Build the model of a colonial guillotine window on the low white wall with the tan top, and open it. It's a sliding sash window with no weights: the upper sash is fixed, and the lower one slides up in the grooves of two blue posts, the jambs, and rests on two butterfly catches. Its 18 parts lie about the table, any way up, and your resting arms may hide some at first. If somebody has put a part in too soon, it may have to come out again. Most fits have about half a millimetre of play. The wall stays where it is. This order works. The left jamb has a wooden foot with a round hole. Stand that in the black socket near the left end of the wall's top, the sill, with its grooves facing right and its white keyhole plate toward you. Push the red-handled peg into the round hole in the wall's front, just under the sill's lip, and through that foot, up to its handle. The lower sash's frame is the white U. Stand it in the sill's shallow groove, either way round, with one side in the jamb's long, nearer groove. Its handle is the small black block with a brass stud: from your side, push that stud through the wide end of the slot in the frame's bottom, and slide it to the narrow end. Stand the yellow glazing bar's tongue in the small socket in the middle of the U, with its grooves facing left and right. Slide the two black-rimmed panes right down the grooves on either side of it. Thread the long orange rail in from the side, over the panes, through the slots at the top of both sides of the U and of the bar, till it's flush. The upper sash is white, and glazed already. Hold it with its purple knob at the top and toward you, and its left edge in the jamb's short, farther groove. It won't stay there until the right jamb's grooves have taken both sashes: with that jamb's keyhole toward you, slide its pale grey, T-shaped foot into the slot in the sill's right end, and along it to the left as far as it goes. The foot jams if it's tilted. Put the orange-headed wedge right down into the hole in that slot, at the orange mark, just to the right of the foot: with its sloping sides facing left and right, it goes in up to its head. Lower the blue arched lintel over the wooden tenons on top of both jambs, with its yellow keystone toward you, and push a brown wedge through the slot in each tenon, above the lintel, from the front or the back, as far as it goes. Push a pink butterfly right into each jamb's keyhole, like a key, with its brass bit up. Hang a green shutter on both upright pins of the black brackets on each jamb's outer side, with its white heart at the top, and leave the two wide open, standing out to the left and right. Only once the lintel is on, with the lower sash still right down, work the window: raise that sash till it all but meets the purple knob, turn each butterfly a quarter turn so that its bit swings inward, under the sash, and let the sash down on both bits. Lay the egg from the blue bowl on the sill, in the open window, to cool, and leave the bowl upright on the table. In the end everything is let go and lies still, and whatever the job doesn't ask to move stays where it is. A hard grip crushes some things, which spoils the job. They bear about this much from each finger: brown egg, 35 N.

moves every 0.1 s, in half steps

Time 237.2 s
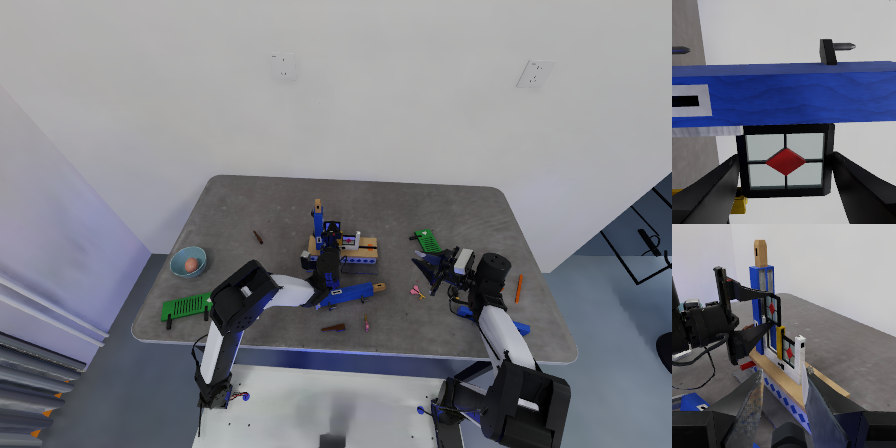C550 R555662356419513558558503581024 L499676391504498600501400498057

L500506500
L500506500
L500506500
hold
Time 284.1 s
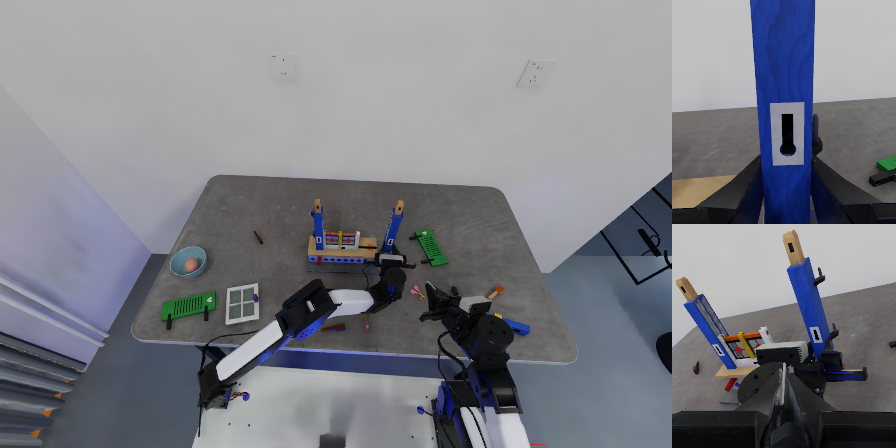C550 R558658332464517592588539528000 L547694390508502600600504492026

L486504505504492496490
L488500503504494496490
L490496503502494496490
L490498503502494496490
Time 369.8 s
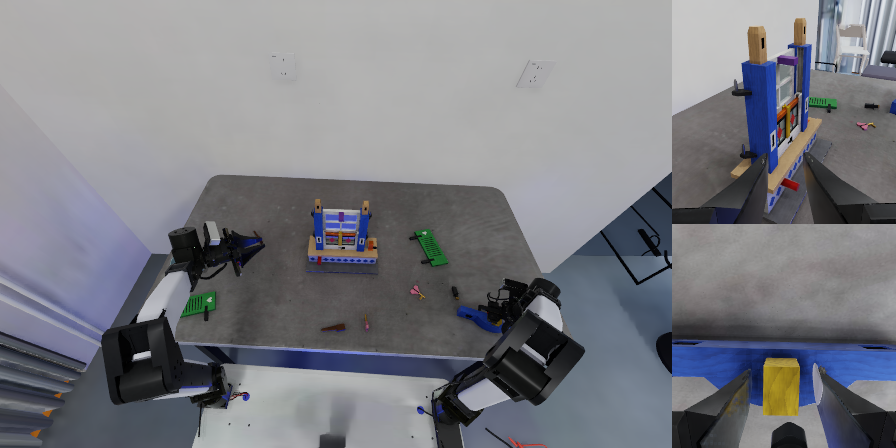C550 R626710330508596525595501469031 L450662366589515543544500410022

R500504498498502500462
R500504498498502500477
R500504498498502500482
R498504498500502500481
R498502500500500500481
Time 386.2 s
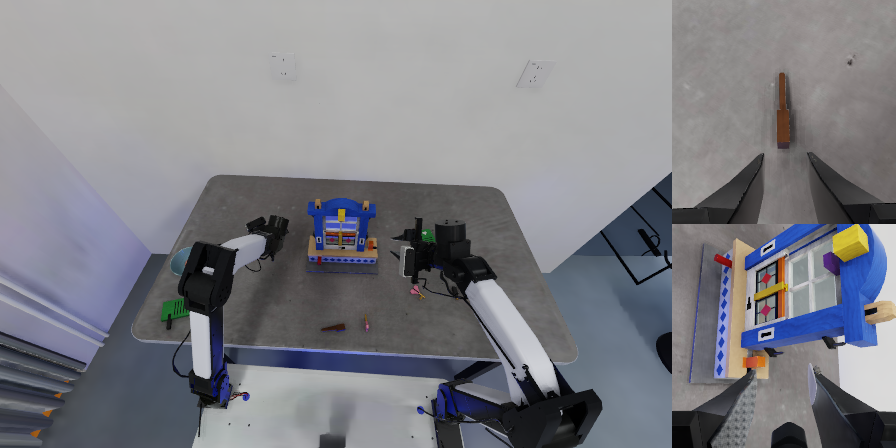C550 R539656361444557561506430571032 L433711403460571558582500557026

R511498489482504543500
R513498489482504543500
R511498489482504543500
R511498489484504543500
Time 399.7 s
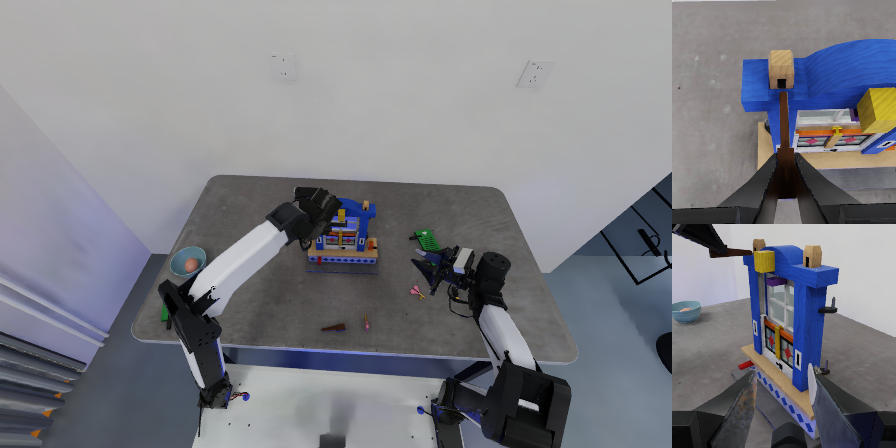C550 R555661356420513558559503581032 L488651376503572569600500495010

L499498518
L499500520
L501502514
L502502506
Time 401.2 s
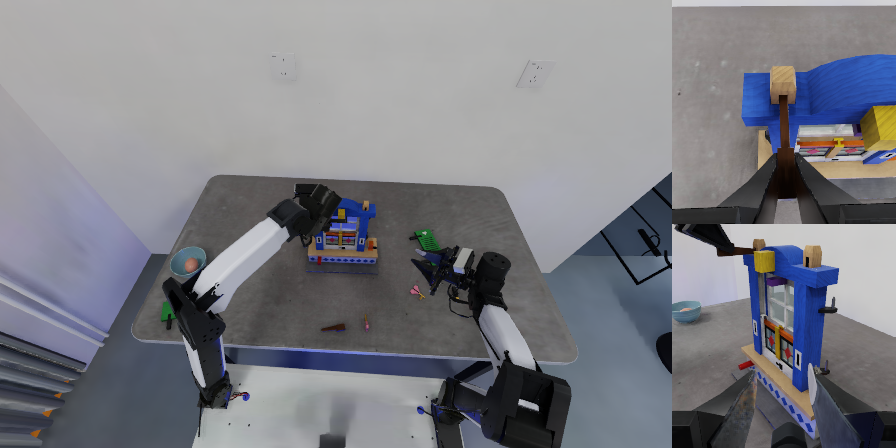C550 R555661356420513558559503581032 L488651380503572570600500496010

L498502506
hold
hold
hold
L500502508502500502491
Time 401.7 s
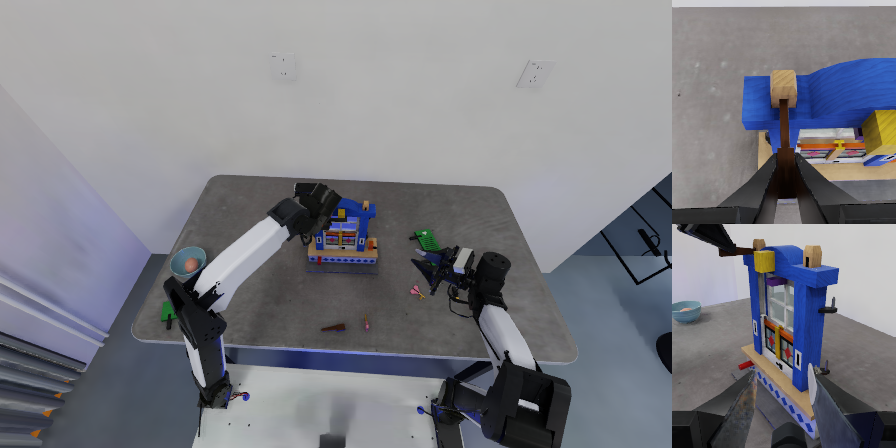C550 R555661356420513558559503581032 L488651380503572570600500496010

L501502516
L501500522
L499498524
L501500514
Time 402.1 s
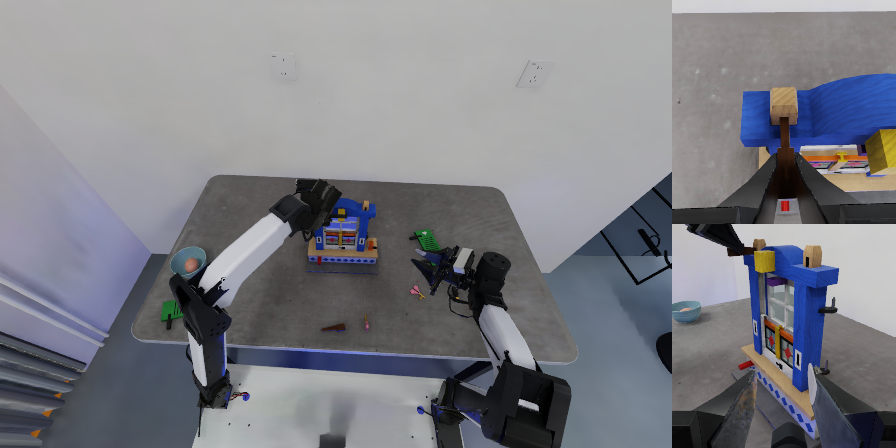C550 R555661356420513558559503581032 L488651384502571570600501496010

L501502512
L501500512
L499500514
L501500514
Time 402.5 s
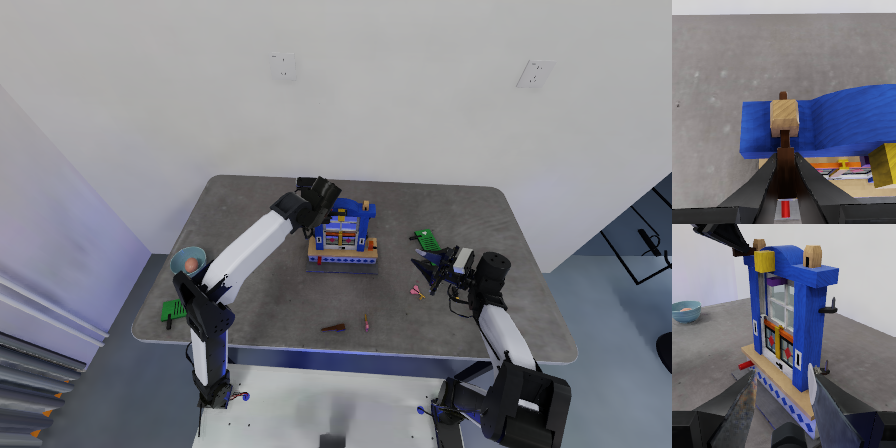C550 R555661356420513558559503581032 L488651387503571570600501496010

L501500516
L501500512
L500500506
L500500506
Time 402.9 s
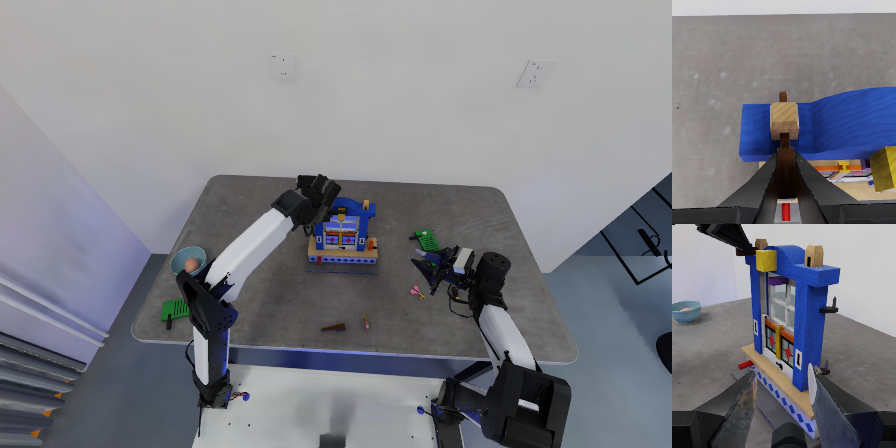C550 R555661356420513558559503581032 L488651388502572570600501495010

L500500506
L500500506
L500500506
L500500504
L500500504
L500500504
L500498504
L500498504
L500498504
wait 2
L500498504502500498514
L500498504502500498513
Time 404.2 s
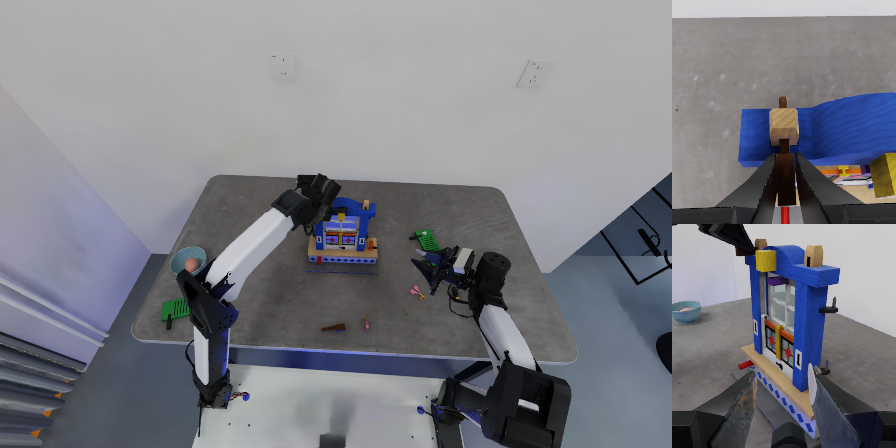C550 R555661356420513558559503581032 L488651388503571570600501496012

L500500500500500500510
L499504486
L499504486
L498502492
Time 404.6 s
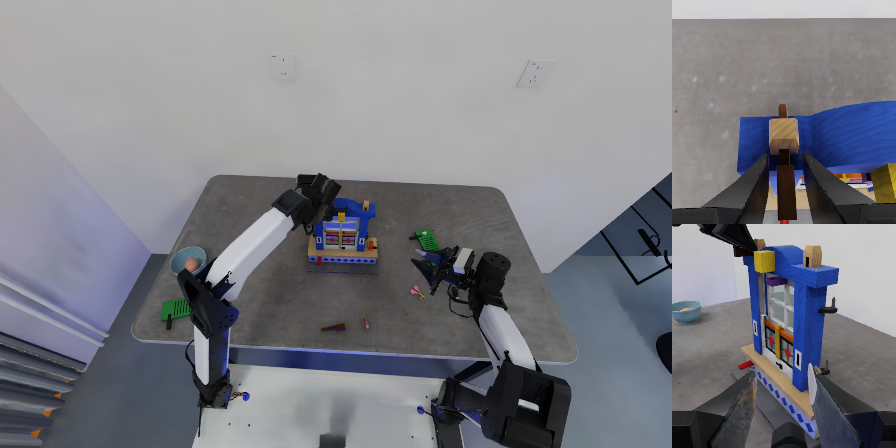C550 R555661356420513558559503581032 L488651389503571571600500496021

R481522491499490490505 L497490484
R461546482497480478505 L499480476
R469540486497484480500 L499480480
R471542482497484478500 L497484486
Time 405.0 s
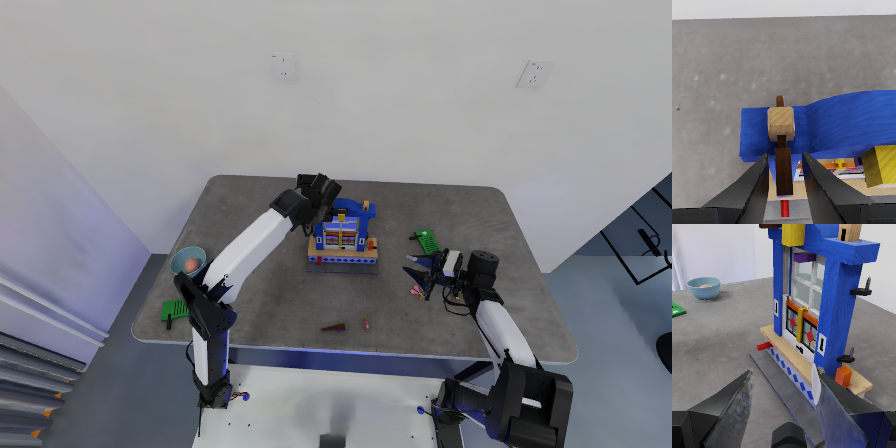C550 R549667354416523549550500586036 L488649386503571570600501494021

R461548476499480472500 L495486486
R469540480499484478500 L497488488
R471542480499484478500 L495488490502502498500
R463548476499480474500 L491488490502504498500
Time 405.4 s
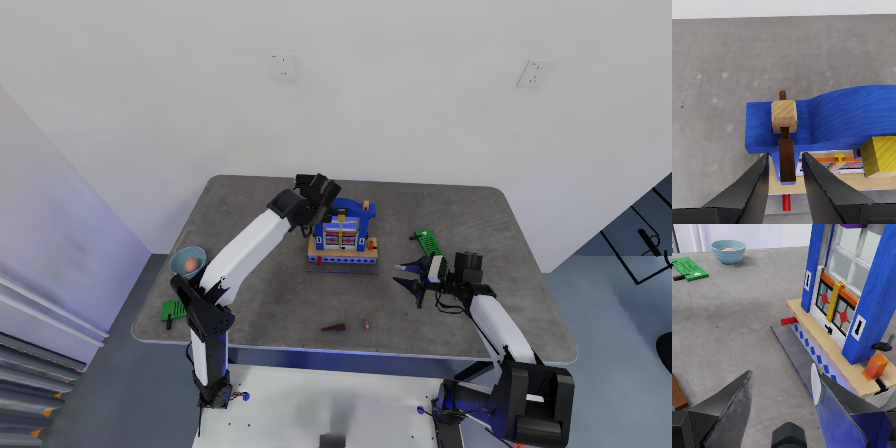C550 R542675349415535538539495592036 L487647384503571570600501494021

R471538482497484480500 L494488494
R471540482497482478500 L494490496504506496500
R463546478499478474500 L492494494506510494500
R471538480499484478500 L494490498506508494500
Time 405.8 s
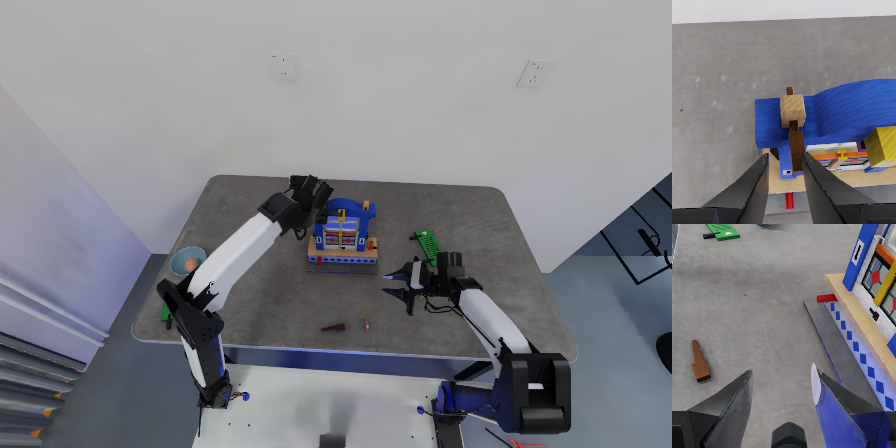C550 R535682345416547527527493596036 L485646382506570571600500491021

R473538479499484478500 L494486498506510494500
R463546478497480474500 L492490496504512496500
R473538481497484480500 L494490496504510496500
R473538481497484478500 L492488496506512494500
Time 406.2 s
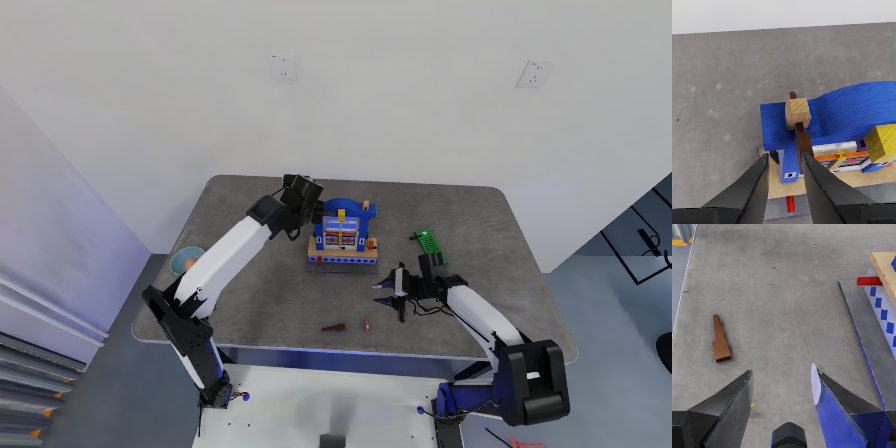C550 R528690341421560515513492599036 L483644381513567573599498485021

R463546478497478474500 L488490495508514494500
R471536482497482480500 L492488496506512494500
R473538481497484480500 L492484496508514494500
R465544478499480476500 L486488493510518493500
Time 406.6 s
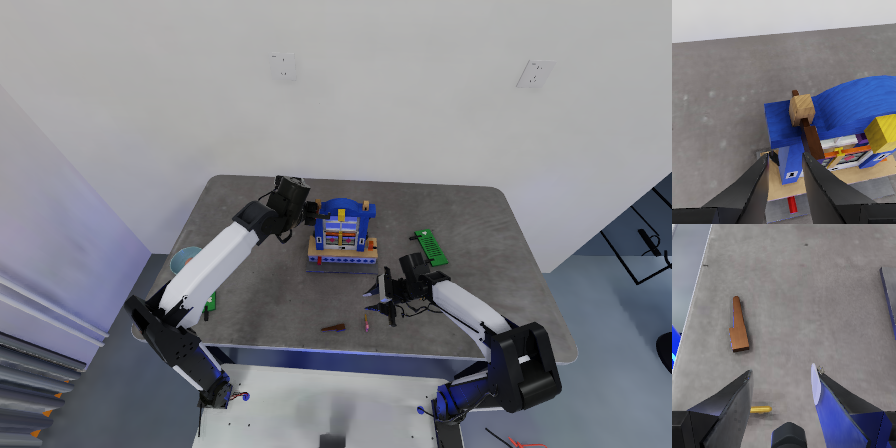C550 R522697336429570504499494600036 L480643380520564574597495477021

R473538481497484480500 L488486495508514494500
R473538483497484478500 L486478493512520491500
R463546480497478474500 L475480487515530489500
R473536479497482480500 L481480489514524491500
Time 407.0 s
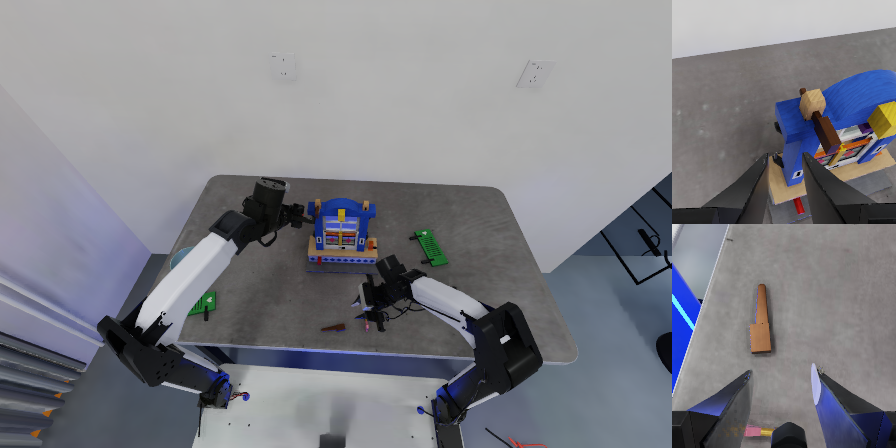C550 R515705332440580494486497599036 L474640378532558575594493466021

R475538479497484480500 L483476489517526489500
R465544476497480476500 L477482485517532489500
R473536479497484480500 L481480489514526491500
R494516492499494490500 L485490487515530489500
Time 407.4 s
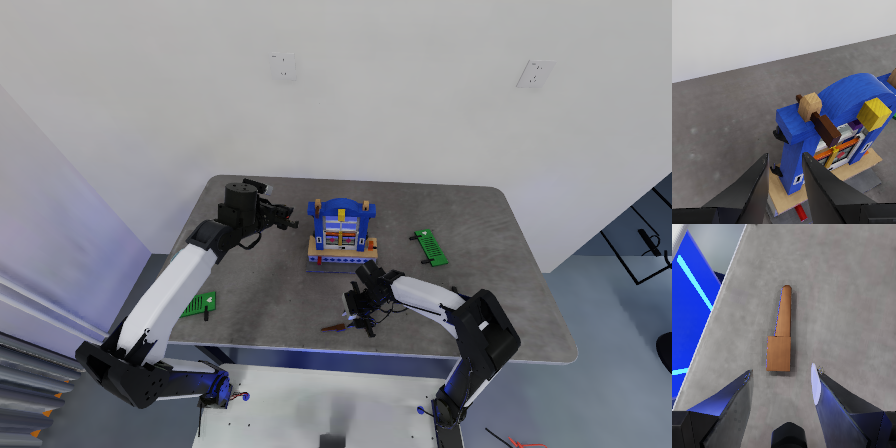C550 R509711329451586487475500597036 L469638376546550574587491452021

R504504500 L475508483517534489500
L467524480521538487500
L471532478525542487500
L471542478525542487500
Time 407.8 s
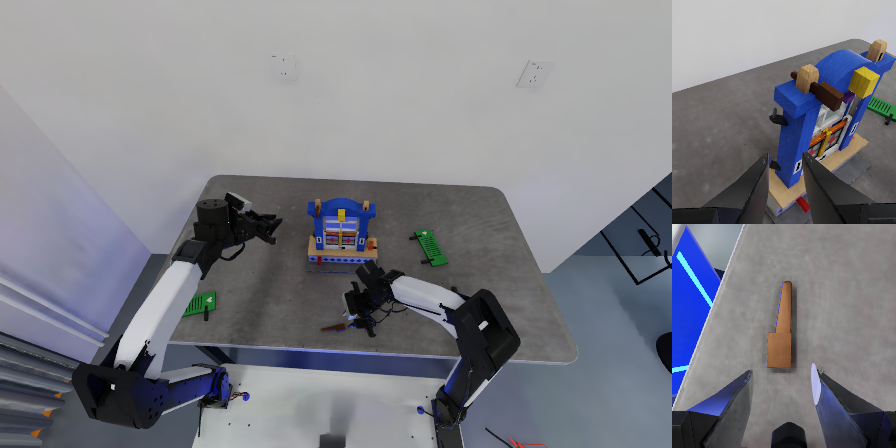C550 R510712329451586487475500597036 L461646373564539567575490434021

L471542478525542487500
L485520483520530491500
L487518481518528493500
L481522481518526493500
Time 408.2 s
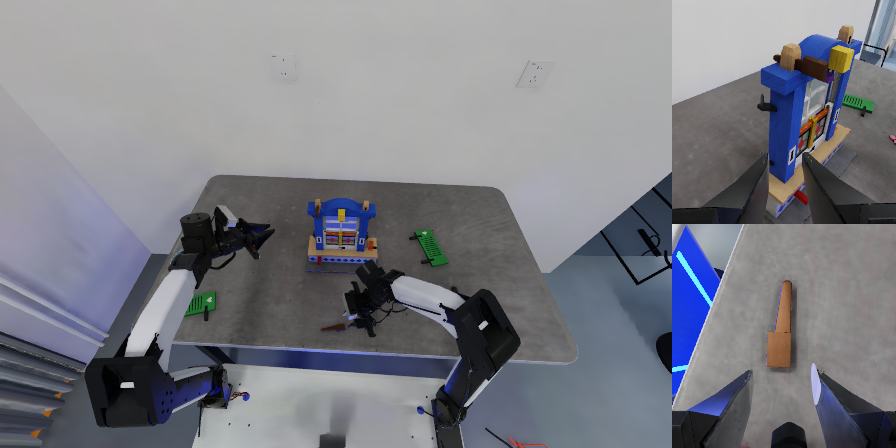C550 R510712329451587487475500597036 L457652371575529559563493423021

L479528481516526491500
L491516484512520493500
L493508484512516495500
L491508486510514495500
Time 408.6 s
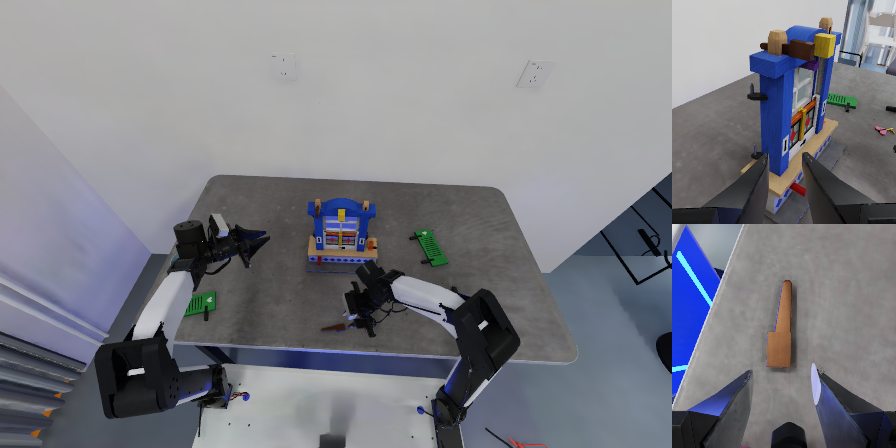C550 R510712329452587487475500597036 L453658369583522551553496416021

L489512487508514496500
L493508488508514496500
L493506488508512496500
L493506488506510496500
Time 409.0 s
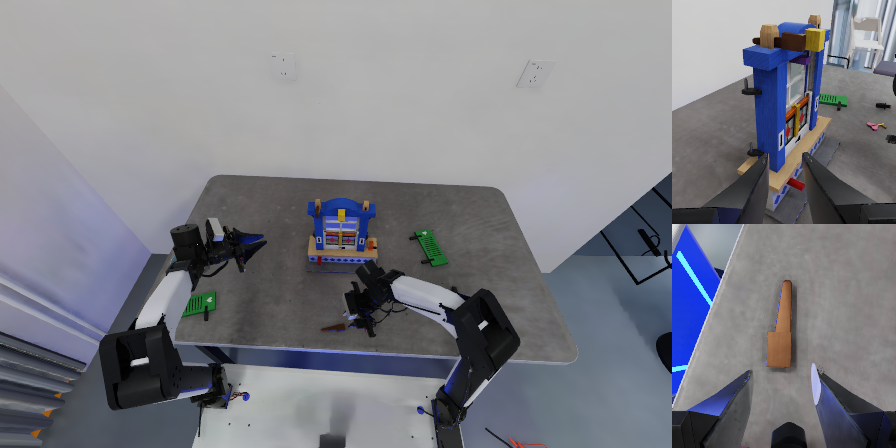C550 R510712329452587487475500597036 L451661367586518547549498413021

L493506488506510496500
L495506488506510496500
L497504490506508496500
L502498492504506496500
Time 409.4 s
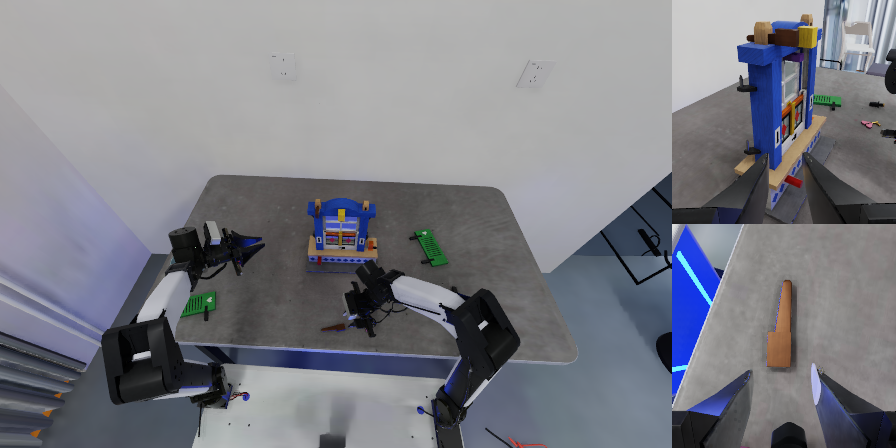C550 R510712329452587487475500597036 L449662367588516545545499411021

L502496494
L502496496
L502496496
L502496494
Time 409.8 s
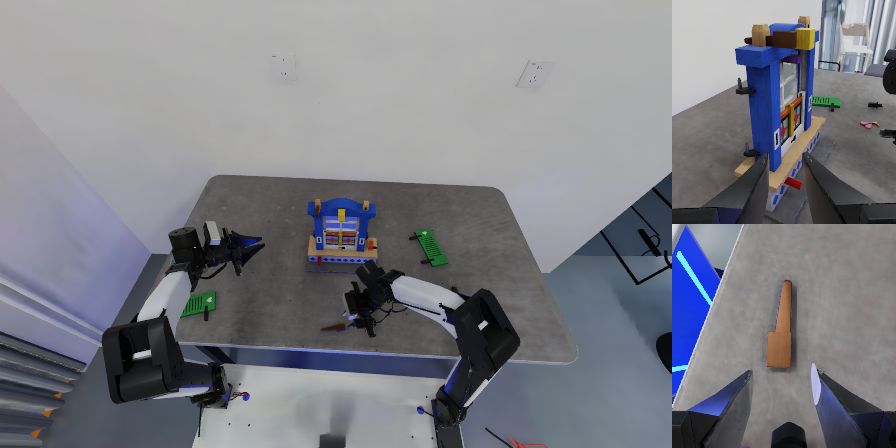C550 R510712329452587487475500597036 L449662366589515544545500410021

L502496496
hold
hold
hold
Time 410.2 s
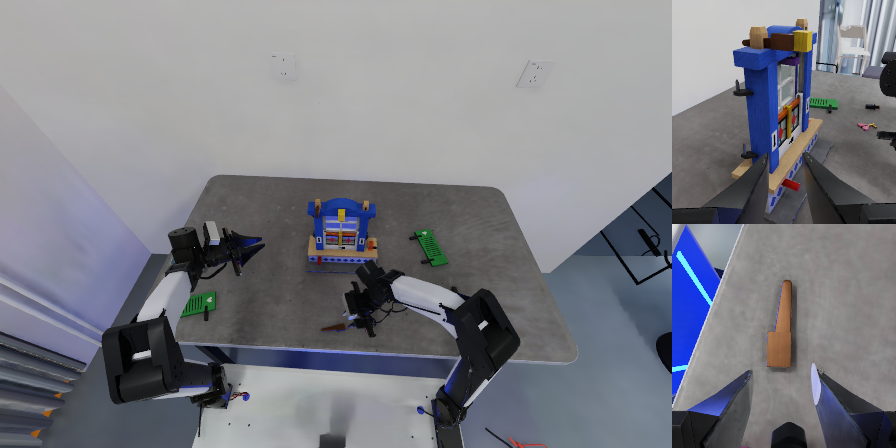C550 R510712329452587487475500597036 L450662366589514543544499410021

R492514496
R486524495
R486520495
R486516497
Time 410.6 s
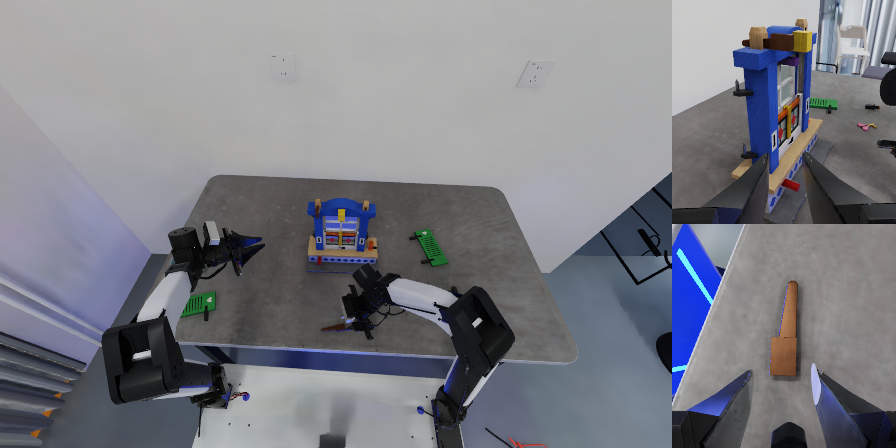C550 R508715328452587487474501597036 L450662366589514543544499410021

R486516497
R488518497
R490514499
R494510498
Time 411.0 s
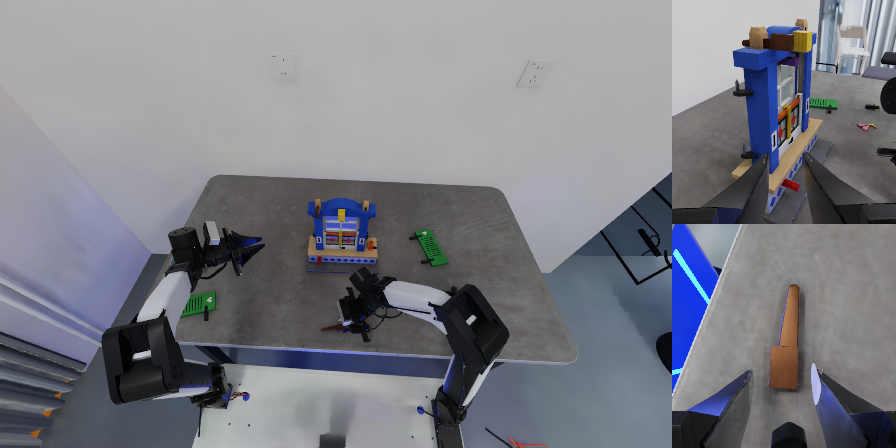C550 R506718327452587487474501597036 L450662366589514543544499410021

R492508498
R492512498
R490514499
R494510498
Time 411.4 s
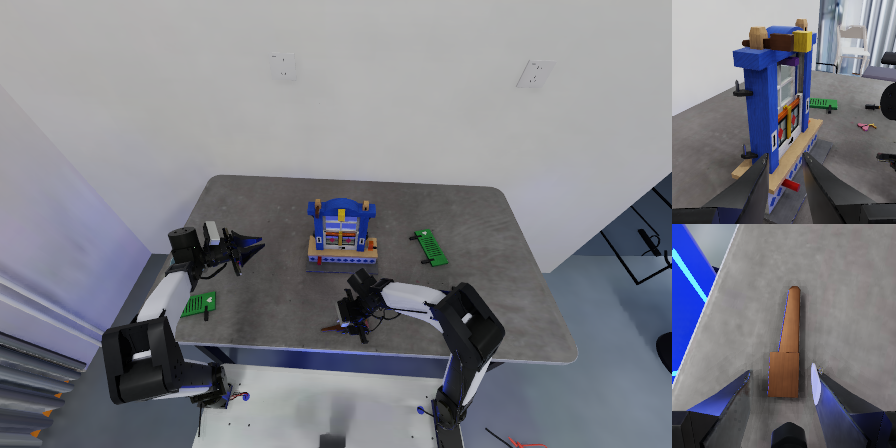C550 R505720327452587487474501597036 L450662366589514543544499410021

R496504498
R498500500500502502464
R498500500500502502464
R498500500500502500479
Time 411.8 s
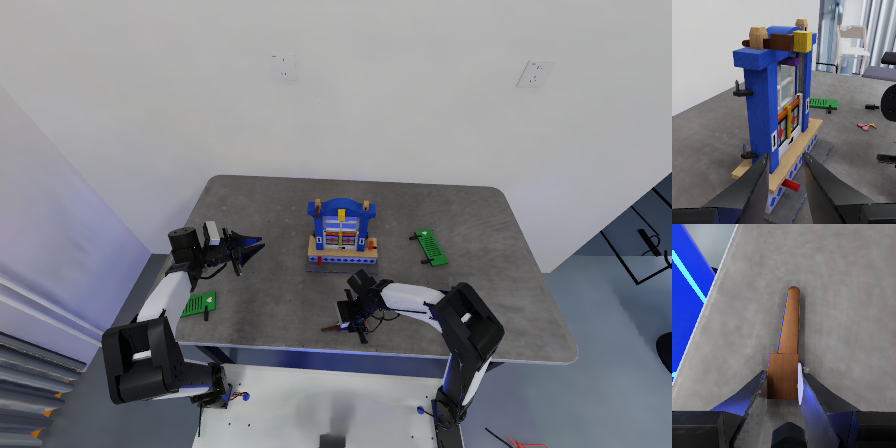C550 R505720327452587487475500597019 L450662366589514543544499410021

R500500500500502500483
R500500500500502500483
R500500500500500500483
hold
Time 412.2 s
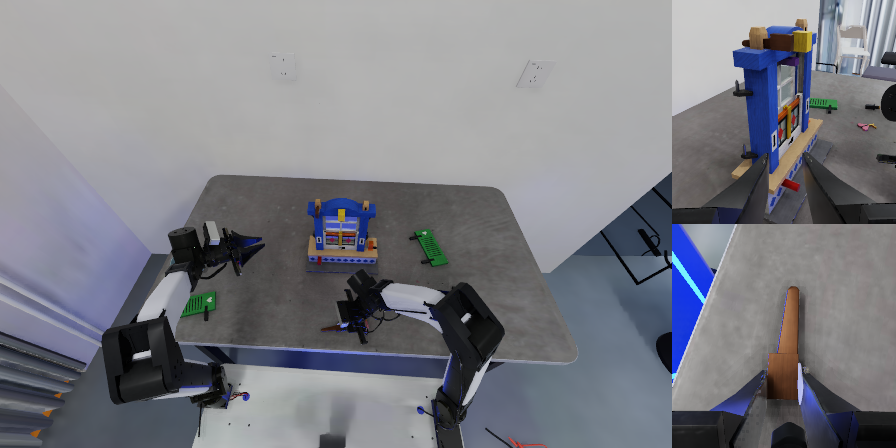C550 R505720327452587487475500597019 L450662366589514543544499410021

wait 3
R500476500
R500454500
R502442508490510509490
R507444516481520517490
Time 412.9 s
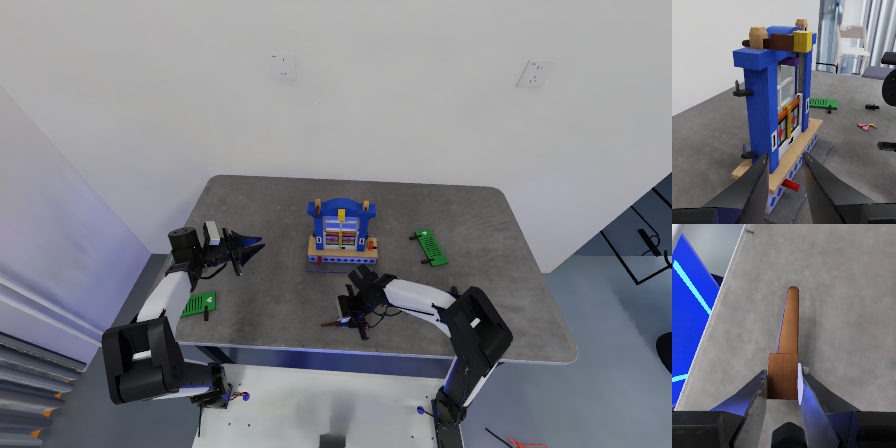C550 R505714328451586487477501597019 L450662366589514543544499410021

R509448520471526522490
R505448522471526524490
R505450520469526526490
R505450520469526526490
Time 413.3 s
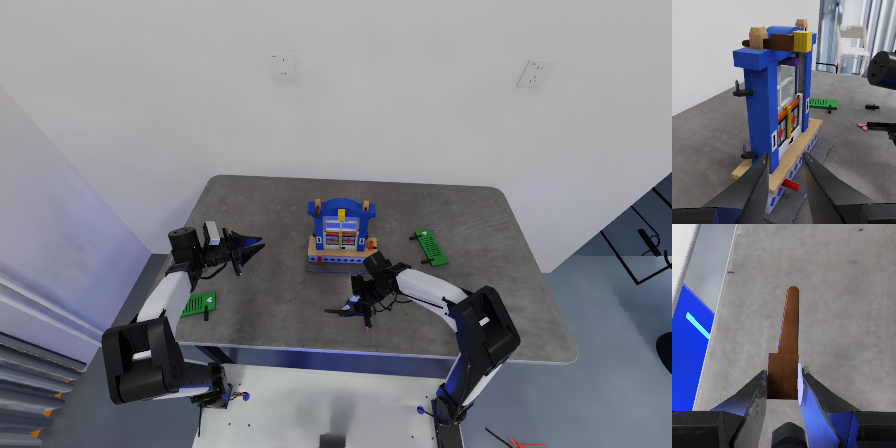C550 R508706333438576484493515599019 L450662366589514543544499410021

R505448522471526526490
R505448522471526526490
R505448524471526526490
R505448524471526526490
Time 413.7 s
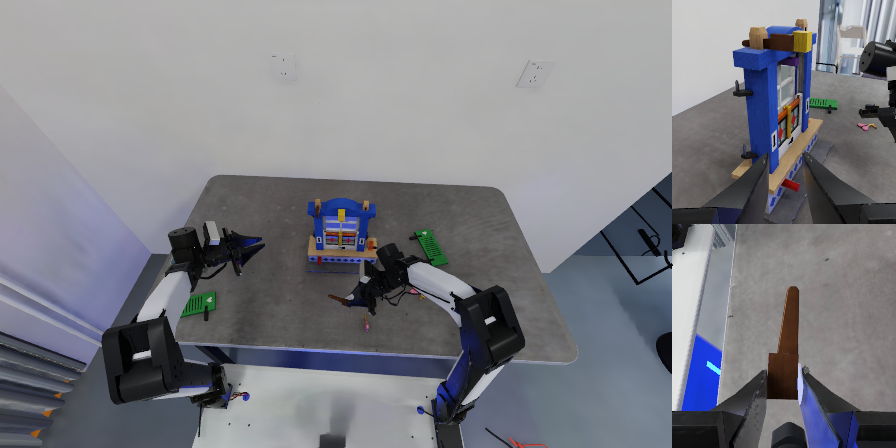C550 R510697338423562484509535593019 L450662366589514543544499410021

R505446526471526526490
R505446528473526525490
R505446528473526527490
R505446528473526527490
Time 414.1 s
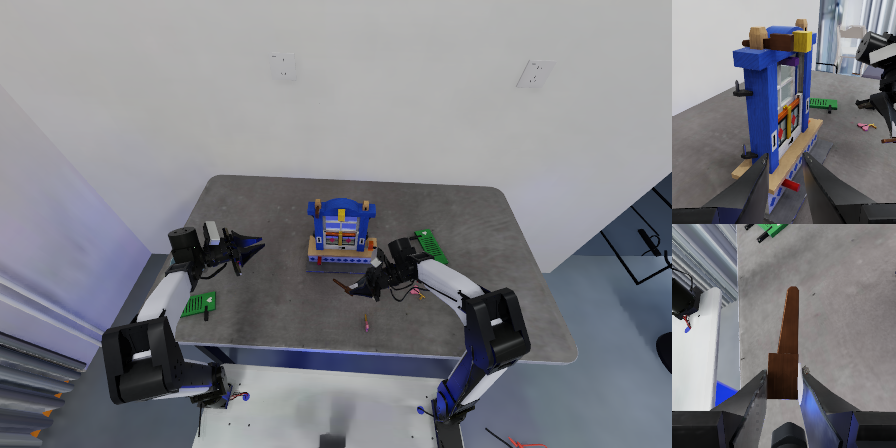C550 R512690343414550489518550585019 L450662366589514543544499410021

R507448528473526525490
R508448530473526525490
R508446530473526525490
R508446530473526525490
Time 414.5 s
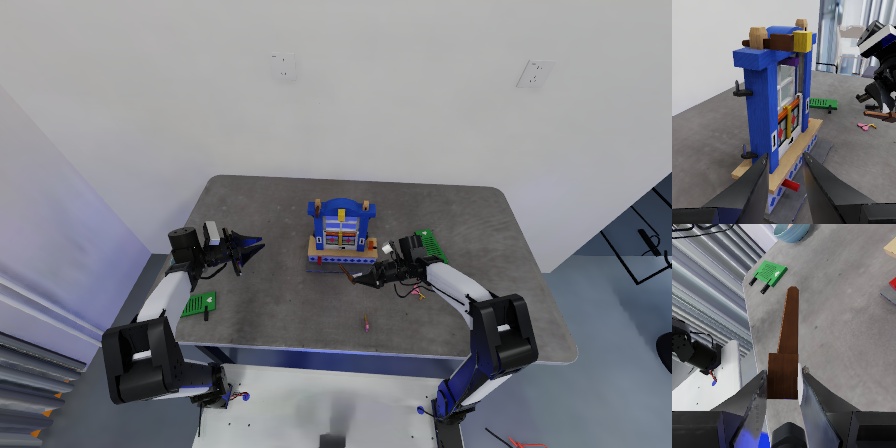C550 R514681349406534499525569568019 L450662366589514543544499410021

R510446530473526525490
R510448532475526525490
R512446531475526523490
R512444531475528523490
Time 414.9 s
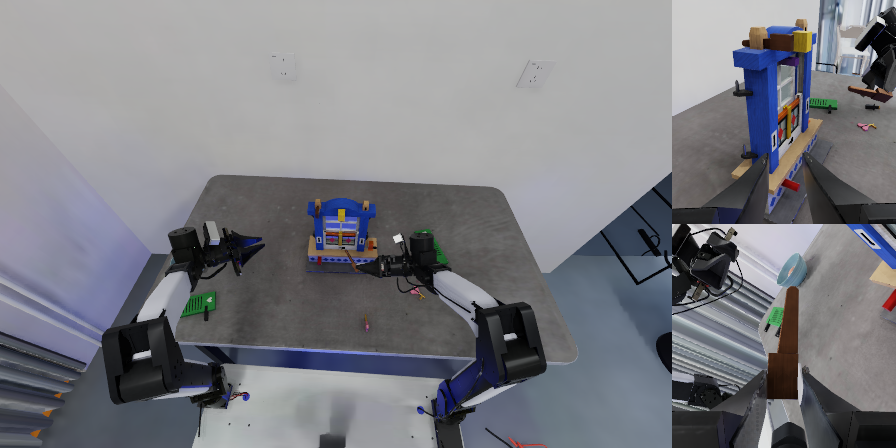C550 R516673354403521512524583550019 L450662366589514543544499410021

R512444531475528523490
R512446533475528523490
R514448533475528523490
R514448533475530523490
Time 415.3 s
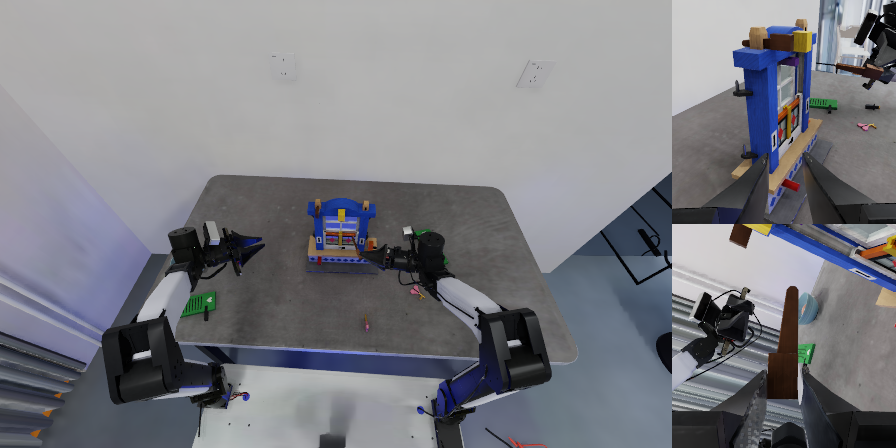C550 R518665359404511526519593531019 L450662366589514543544499410021

R514446533475530523490
R514446535475530525490
R516448533475530525490
R516448533475530523490
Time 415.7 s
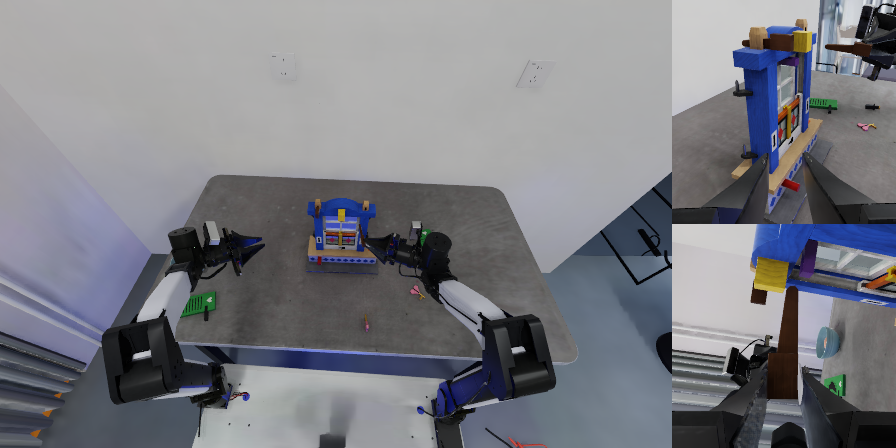C550 R520656365409504542509599511019 L450662366589514543544499410021

R512460531483522517490
R507474528491514513490
R505484522494508508490
R505484518498508506490
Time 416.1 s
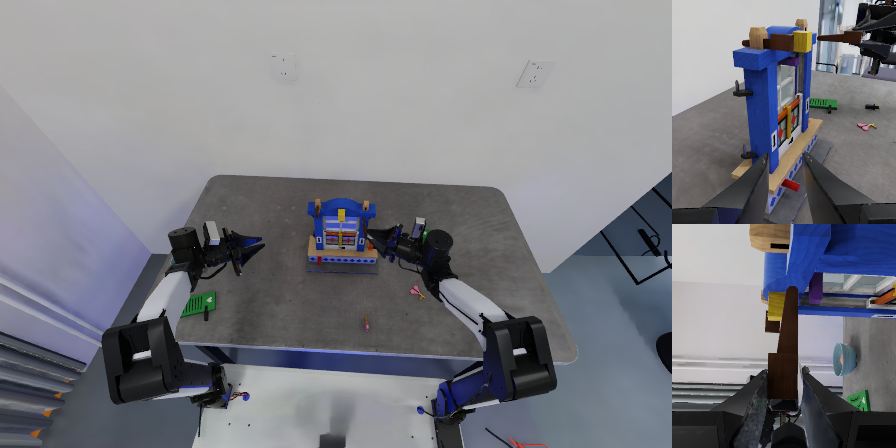C550 R521653369413501549503600502019 L450662366589514543544499410021

R505482518500508506490
R505484518498508504490
R505484518498506504490
R505488512
